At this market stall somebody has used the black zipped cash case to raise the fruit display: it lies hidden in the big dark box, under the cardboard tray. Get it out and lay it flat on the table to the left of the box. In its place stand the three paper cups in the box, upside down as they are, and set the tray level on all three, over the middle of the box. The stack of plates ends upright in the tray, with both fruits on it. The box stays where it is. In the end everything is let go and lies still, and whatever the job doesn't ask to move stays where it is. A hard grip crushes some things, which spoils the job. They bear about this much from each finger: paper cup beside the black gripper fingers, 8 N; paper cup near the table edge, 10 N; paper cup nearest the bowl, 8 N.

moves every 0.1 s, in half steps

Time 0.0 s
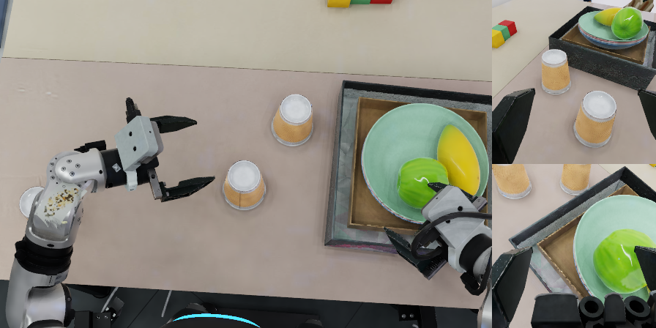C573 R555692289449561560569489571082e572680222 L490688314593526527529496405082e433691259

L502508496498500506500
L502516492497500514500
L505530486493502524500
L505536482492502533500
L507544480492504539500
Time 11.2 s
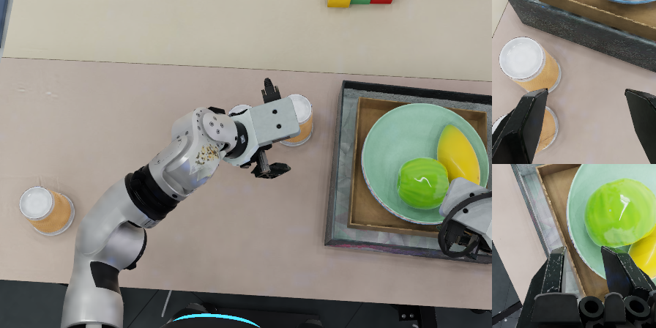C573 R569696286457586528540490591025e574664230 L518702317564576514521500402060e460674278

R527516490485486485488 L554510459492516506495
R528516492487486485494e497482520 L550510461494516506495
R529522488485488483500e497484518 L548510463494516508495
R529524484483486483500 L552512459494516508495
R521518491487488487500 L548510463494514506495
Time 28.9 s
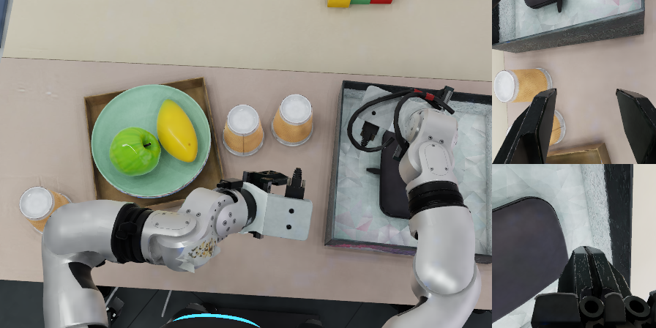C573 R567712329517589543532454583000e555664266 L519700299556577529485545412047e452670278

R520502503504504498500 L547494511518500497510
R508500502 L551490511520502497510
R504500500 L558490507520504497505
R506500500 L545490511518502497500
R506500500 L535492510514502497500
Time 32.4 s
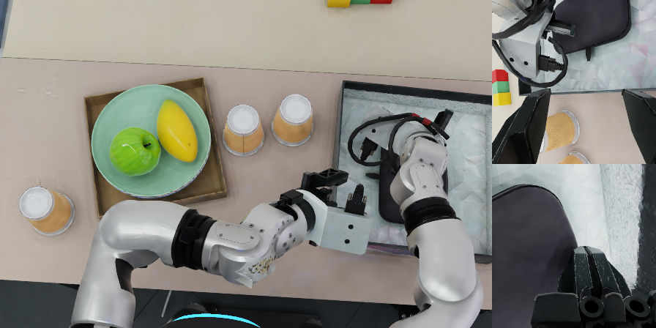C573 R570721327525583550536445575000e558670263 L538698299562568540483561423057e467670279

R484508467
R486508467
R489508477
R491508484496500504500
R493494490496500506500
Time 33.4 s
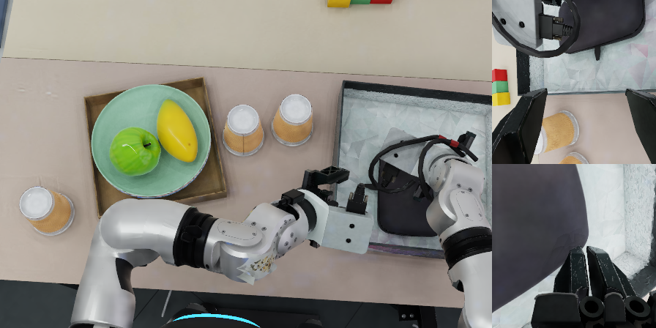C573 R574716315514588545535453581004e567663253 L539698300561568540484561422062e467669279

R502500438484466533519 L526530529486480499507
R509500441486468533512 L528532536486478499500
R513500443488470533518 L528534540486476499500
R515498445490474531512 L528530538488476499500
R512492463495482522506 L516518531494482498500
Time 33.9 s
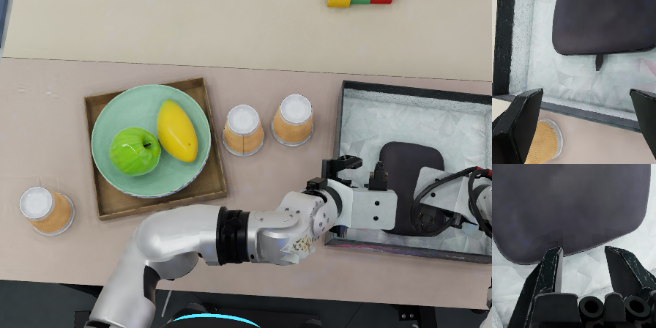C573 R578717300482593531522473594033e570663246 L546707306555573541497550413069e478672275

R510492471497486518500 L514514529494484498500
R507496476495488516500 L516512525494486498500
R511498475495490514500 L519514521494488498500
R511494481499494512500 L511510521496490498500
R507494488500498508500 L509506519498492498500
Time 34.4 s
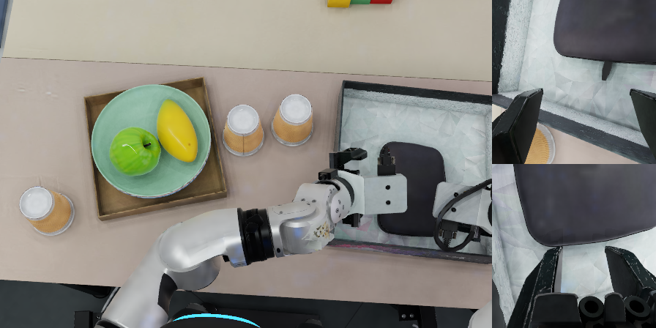C573 R579717295471592525515479596034e570667248 L548711310551575541505545411069e484672272

R504494496 L511504515498492498500
R502496498 L511504513498494500500
R502496500 L509506516500494500500
L507506518500492500500
L507504514500494500500
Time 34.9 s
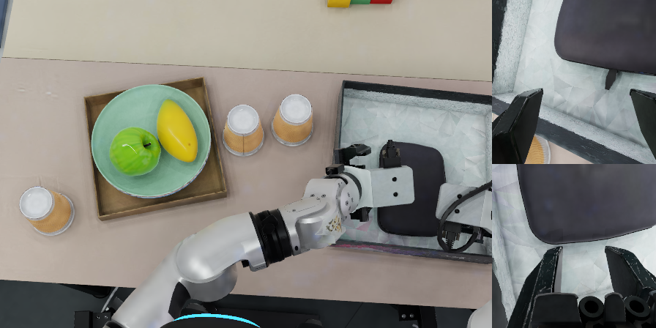C573 R580717295470592525515478596034e570667248 L551713312550577541510541410069e489671269

L503500510
L498498508
L500496504
L500496504
L500496504
L500496504
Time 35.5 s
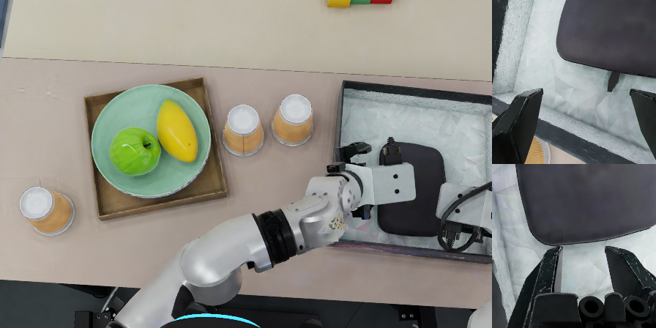C573 R580717295469592526516478596034e570667248 L551713313549577541511541410069e491670268

L500498502
hold
hold
hold
hold
R504506504502500494500 L506502500508508500510
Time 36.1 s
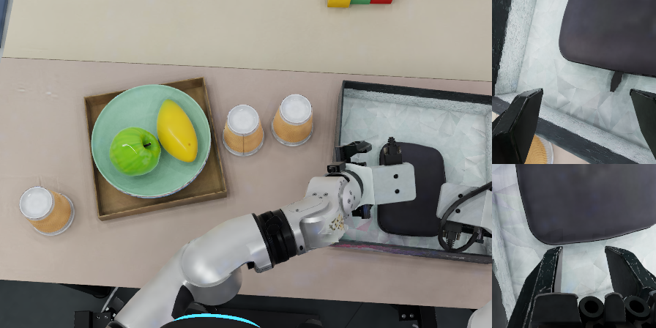C573 R580717295470592526516478596034e569667248 L551713313549576542511543410071e490671268

R509512510505500490500 L512504501516516499510
R511520513505498486500 L518508499524524501506
R511526515505496484500 L520508501528526500500
R509528514503496488500 L514514501522520501500
R507526510503496490500 L510518501516514501500
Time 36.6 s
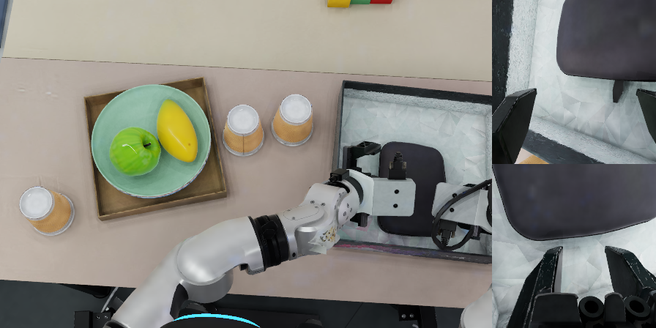C573 R582721298477593530514472595034e568670250 L554715313556570545498556417079e488674269

R504524506502496494500 L506520502510508501500
R502526500 L502522502
R502520498 L500518502
R504512498 L500514502
R494508498 L500508500
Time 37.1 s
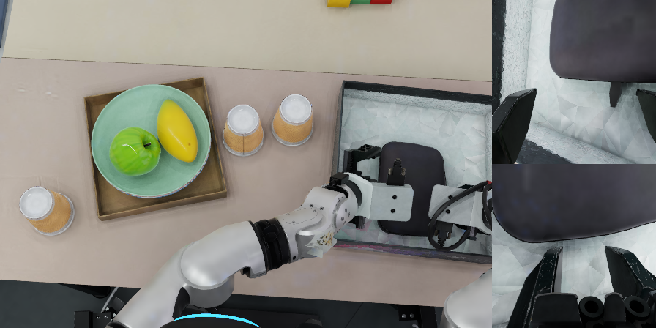C573 R583725298479593531513471595034e566674253 L555718313557568546496558419079e489676268

R486506499 L500506502
R484504499 L502504498
R480508499
R474510504498494502500 L508500494500502498500
R478506503500494504500 L513496489500506496500
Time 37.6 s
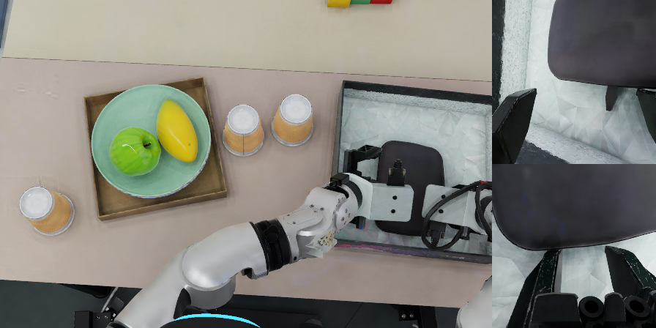C573 R580725298478593531513472595034e568671250 L555718313557568546496558419079e489676267

R482504505500494502500 L512496491
R480502505500492504500 L517496485498506496500
R476502507500492504500 L519494485498506494500
R472502508502490506500 L521494483498506494500
R469500510502490506500 L525492481498508492500
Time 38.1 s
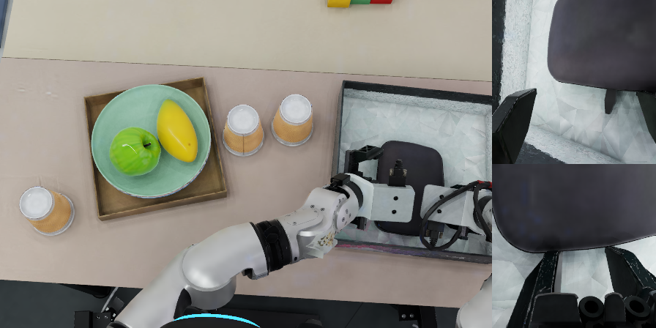C573 R580725298478593530513472595034e568671250 L556718313557568546496558419079e490676267

R467500512504488508500 L527490476498510492500
R465500512504488508500 L529488476500510492500
R467500512504488508500 L529490476500510492500
R467500510502488508500 L529490476500510492500
R469500510502488508500 L529490476500510492500
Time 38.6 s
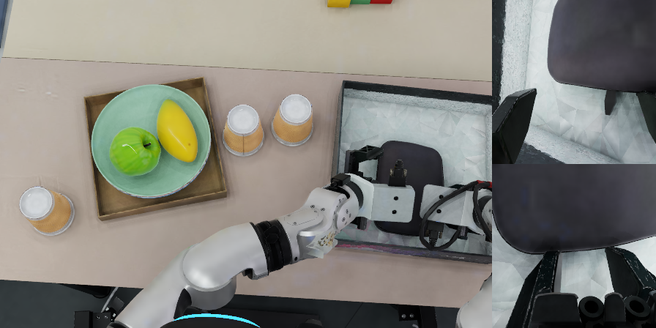C573 R579725298477593530513472595034e568671250 L556718313558568546496558419079e490676267

R469500510502490508500 L527490476498510492500
R467500512504490508500 L527490476498510492500
R467500510504490508500 L527490476500510492500
R467500512504490508500 L527490476500510492500
R469500512502488508500 L527490476498510492500
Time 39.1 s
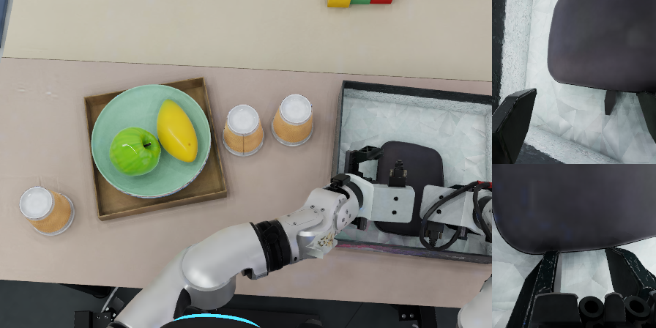C573 R579725298477592530513472595034e568671250 L556718312558568546496558419079e489676267

R469500512502488506500 L527490478498510492500
R469500512504490506500 L527490478498510492500
R467500512504490508500 L527490478500510492500
R469500512504490508500 L527490476500510492500
R469500512502488506500 L527490476500510492500
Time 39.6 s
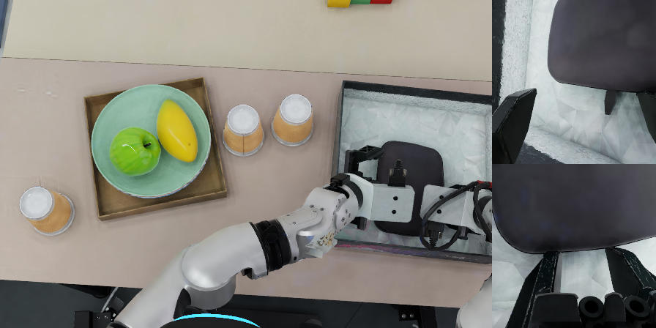C573 R579725298477592530513472595034e568671250 L556718313558568545496558419079e489676267

R467500512502490508500 L527490476500510492500
R469500512504490508500 L527490476500510494500
R469500512504490508500 L527490476498510494500
R465502512505490512500 L529488478497510490500
R463502510505490516500 L531484476497512488500
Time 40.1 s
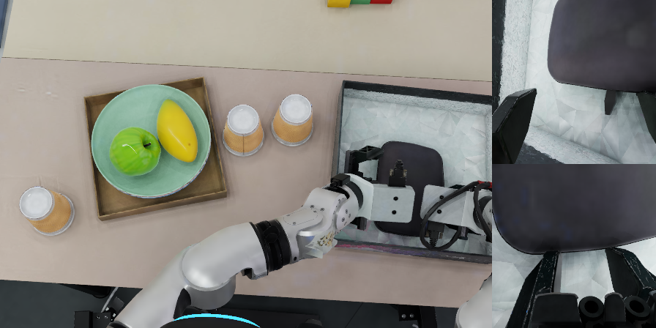C573 R579725298477592530513472595034e568671250 L556718312558568545496558419079e489676267

R463502510505488518500 L531484476497512486500
R461504510505486518500 L531482474499512484500
R465496510505488514500 L533480474499512486500
R464492508505488510500 L533476474499512488500
R462486508502486508500 L533470474497510490500
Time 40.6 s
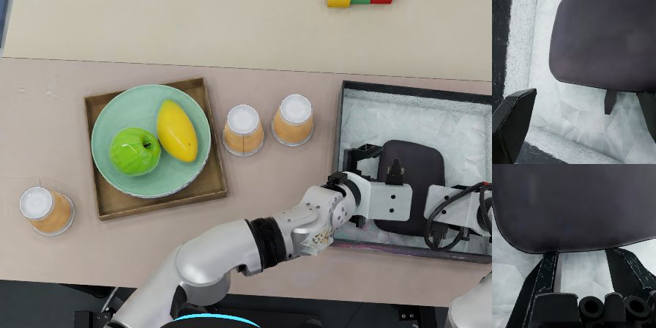C573 R579724298472591532515472595034e567673251 L556717313560566545496559419079e488676269

R463482510504486508500 L531464474499510490500
R461474512502486508500 L529458474497510490500
R463468512502486508500 L529452474497510490500
R463466510502486508500 L529450474498510492500
R463466510502488508500 L528452472498510492500
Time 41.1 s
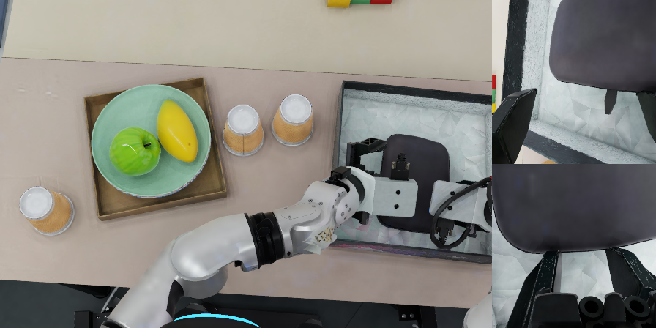C573 R579718298472591532514471595034e569668249 L556710313560566546496559419079e487673270

R463470510502488508500 L529456474497510490500
R463476512503488510500 L529462474497510490500
R463486512505488510500 L529472474497510490500
R465492514504488508500 L529480476497510490500
R465494514504488508500 L531482476497510490500
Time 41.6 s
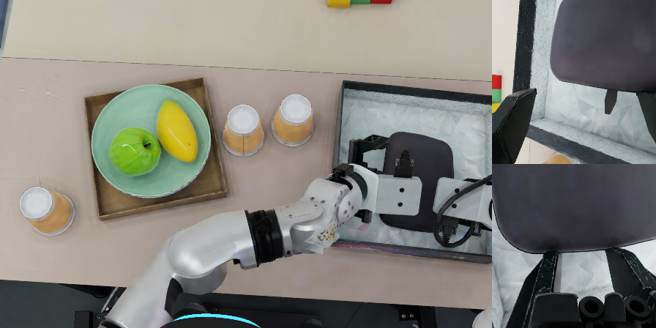C573 R579714298472591531515473595034e570665247 L556707313560566546496559419079e486671271

R465496514504486508500 L529484478497510490500
R465498514506486508500 L529484476497510490500
R465496514506488508500 L529484476497510490500
R465496514504488508500 L529484476497512490500
R465498512504488508500 L529484476497512490500
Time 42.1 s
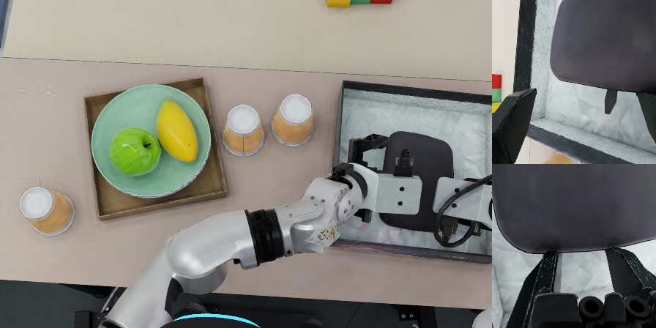C573 R579714298472591531515472595034e570665247 L556707313559566545496559419080e487671271

R465498514504486508500 L529484476497510490500
R467498514504486508500 L531484476499510490500
R467498514504488508500 L531484476499510490500
R467496514506488508500 L531484476499512490500
R465496514506488508500 L531484476499512490500
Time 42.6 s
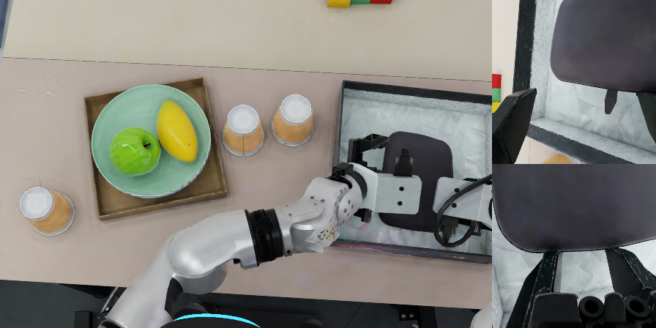C573 R579715298471591530514473595034e570666248 L556707313559567545496558419080e487671271

R465496514506488508500 L531484476499510490500
R465496514504488508500 L531484476499510490500
R465498514504488508500 L529484476497510490500
R465498514504488508500 L531484476497510490500
R465486514506488508500 L531472476498512492500
R465474514506490508500 L529460476500512492500
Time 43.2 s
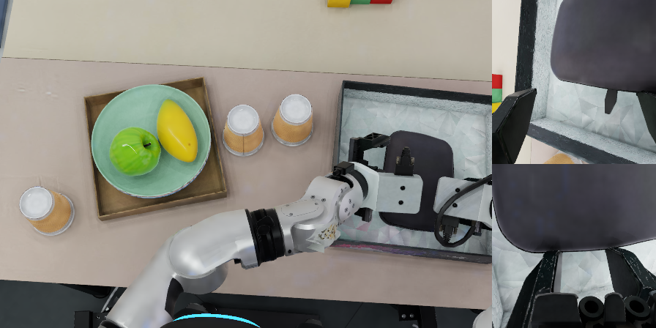C573 R579714298471591531515472595034e570665247 L556706313559567545496559419080e487670271

R463454512507490510500 L527444474500512492500
R459444512505488510500 L525434475498512492500
R440442506505488510500 L506432472498512492500
R422446501502488508500 L488438469498512492500
R399466494503490510500 L470456460498514492500
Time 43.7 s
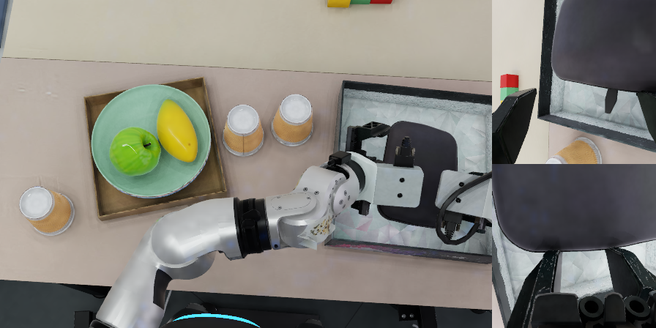C573 R575702297471590532517471594034e572657241 L552694313560566545495560420080e481665274

R387486491500490508500 L457472458498514492500
R409496493500488508500 L480484459498514492500
R411496491502490506500 L480484461498514492500
R403494490504490506500 L470482464499514490500
R415494493504490508500 L482480467499514488500
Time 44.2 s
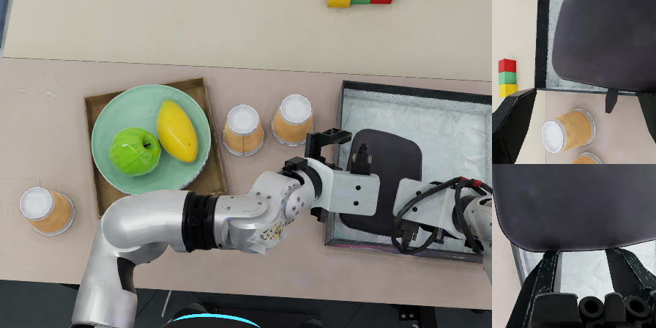C573 R561702293472591532519473594034e572652235 L538694309560567543492559420080e467666279

R413494491502490508500 L480480467499514490500
R405492490504490506500 L468478468499514488500
R389490484504490506500 L454478465499516488500
R389492479502492504500 L452478461499516490500
R391492478502492504500 L454478461499518490500
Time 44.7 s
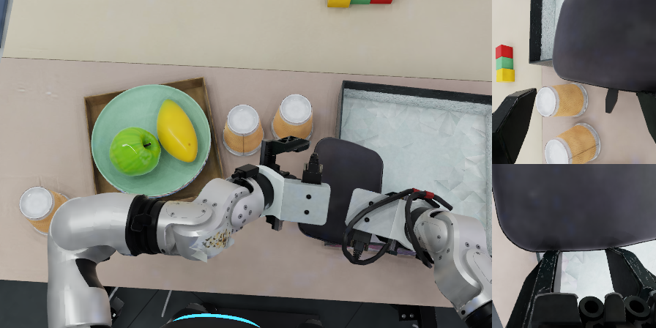C573 R545702289472591532522474594034e572651234 L523694306561567541490559420080e452667278

R393492478504492504500 L454480461499518490500
R397492480504494504500 L454480461499518490500
R399490480506494504500 L454480461499518490500
R401490482506496504500 L456482463499518488500
R403490482506498504500e477530584 L456482463501520488500
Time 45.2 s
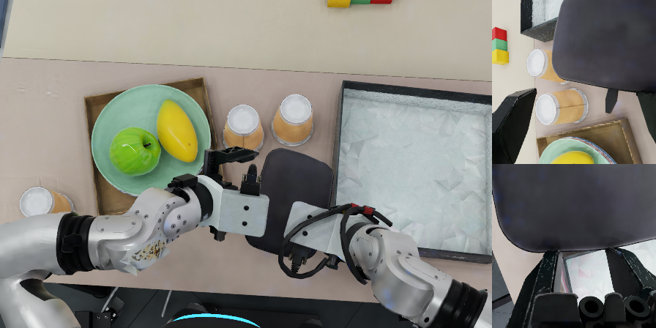C573 R527702284473591533525474593034e570653244 L505695302562568539488557419080e434666271

R411504485506498506500e471540584 L468496462501520488500
R423516488508500506500 L478506465503520488500
R446530497510500505500 L502520472505520488500
R460540502508498508500 L517530479505518488500
R470548508507496510500 L531538484505516488500
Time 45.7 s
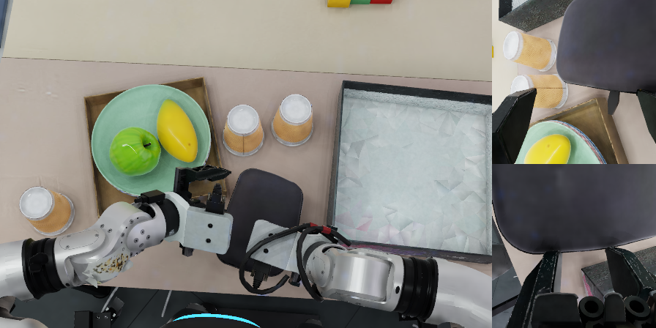C573 R517711280474591531527476593034e565662256 L499702297567566533484556419080e425669262

R469540516513494511500 L525540490503510490500
R491530515512496501500 L502534508
R491524513510496501500 L499528510
R489522511508496504500 L500524508
R488522509506496504500 L500526508
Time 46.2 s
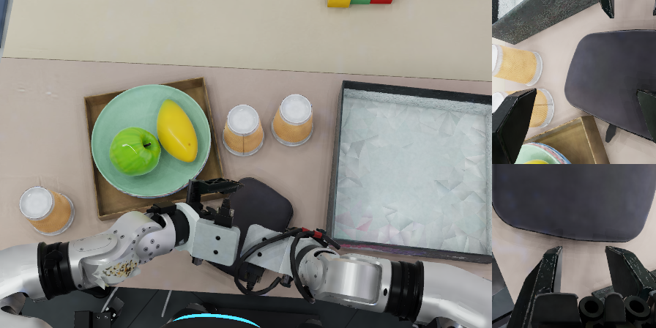C573 R515719281471590533527474593034e565668256 L502710295570565531483557420080e426674262

R488514509508496502500 L500518508502498498500e500522494
R488510509508496502500 L500516506e500520492
R488510507506496502500 L498510508
R490510509506496504500 L499506510506498496500
R488510507506496504500 L500510508
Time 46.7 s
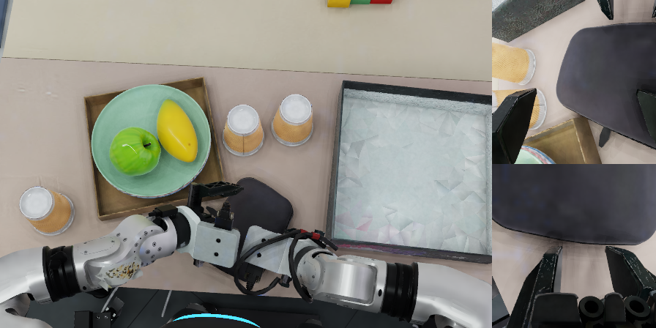C573 R515723281471590533527474593034e564671256 L502714296570564531484557420080e426677261

R488510507506496504500 L500512506
R488504507506496502500 L500510506
R488498507508494502500 L496508506
R488494505506494502500 L494506504
R488494505506494504500 L494506504
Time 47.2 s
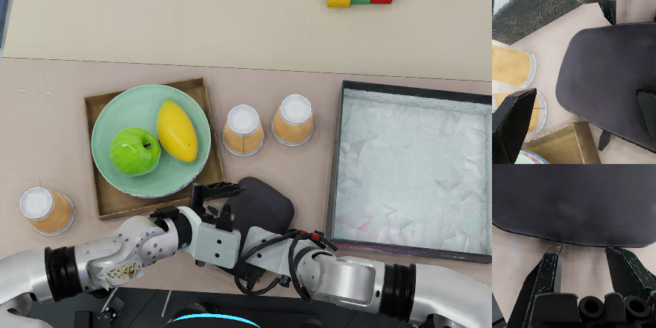C573 R515725282472590534527474593034e564672256 L503714296572562532484559421080e426678261

R486494505506496504500 L494506504
R486492505506496504500 L494506504
R488492503504496504500 L494504504
R490492503504496504500 L494504504
R490494503 L494504504
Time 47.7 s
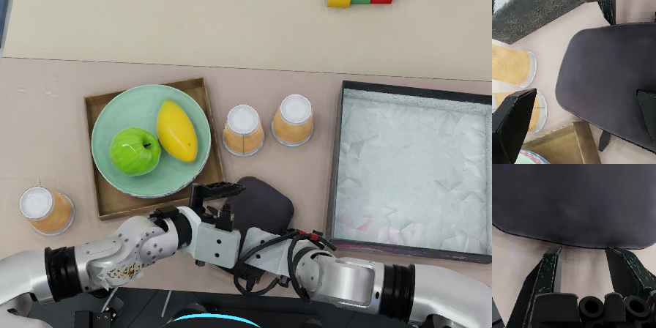C573 R515725282471589535526472592034e564672256 L503714296572562532484559421080e426678261

R492496502 L496504502
R494498500 L496504502
R496498500 L496504502
L496504502
L496504502
L496504502
L496504502
R504496498 L492482500
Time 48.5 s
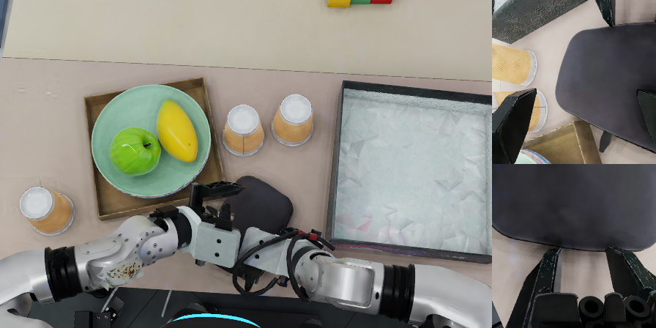C573 R513724282469588536526471592034e564672256 L502714296571562532484559421080e426677261

R508490496 L488460499
R510462495 L480436495492496500500
R514440497498502494500 L478420495490496497500
R514444499494506498500 L456432499482490495500
R518460503490510501500 L442446501478488495500
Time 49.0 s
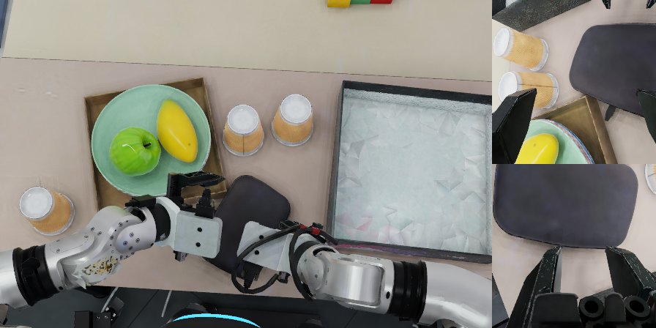C573 R513713283467587537526470592034e565666256 L494703296568567531487552416080e422669257

R518472507490512503500 L442456503478488493500
R521476521490514507500 L438464506480486493500
R524480531490518509500 L430472504482484493500
R524480541495520510500 L426474506482484493500
R522484535498516506500 L452478507488490493500
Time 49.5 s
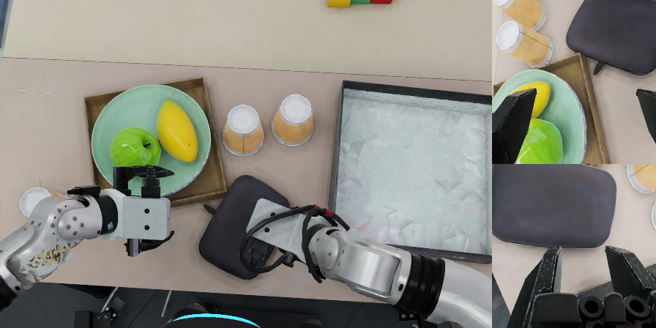C573 R514708287462586535535478591034e566663254 L478699297565571527498538407080e417659246

R526486539498516506500 L452480507492490492500
R529486544498516508500 L438484504490486493500
R531484554499520510500 L420484505488482493500
R526490541500516506500 L450486505492488492500
R529492542498516506500 L448490503492488492500
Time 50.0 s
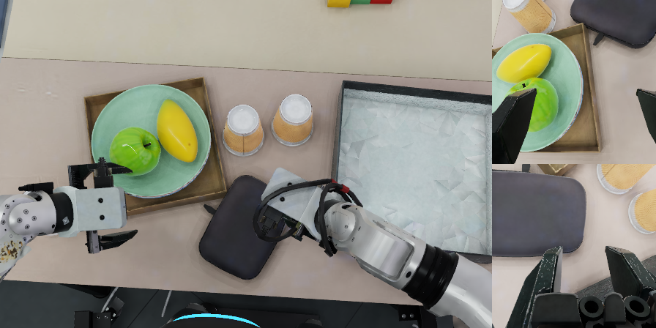C573 R517705295459583537544482588034e567662253 L464698297564572527507529405080e417653240

R529490546498516508500 L436492502491486490500
R535488556499520510500 L416492501489480491500
R528492540498516508500 L442490503494486492500
R529492542500516508516 L442490501496486492500
R529490548499516510516 L432494498494482492500
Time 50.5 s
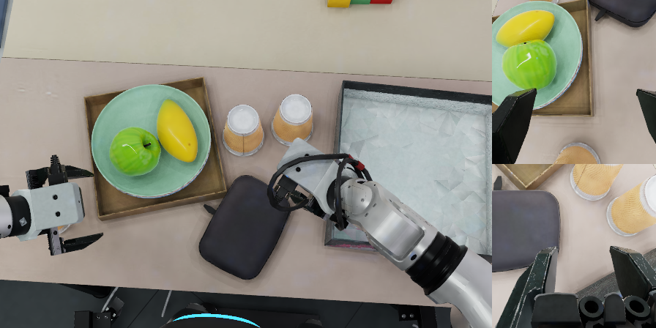C573 R520703304455580540552487584045e566663254 L450698296565571527518521404080e417650237

R533490556499518512508 L414496497492478492500
R531492542498516508500 L438494500496484494500
R528494540500516508512 L436494500498482494500
R527496545499516510512 L430498496496480492500
R529494552499518512507 L412498495494476492500
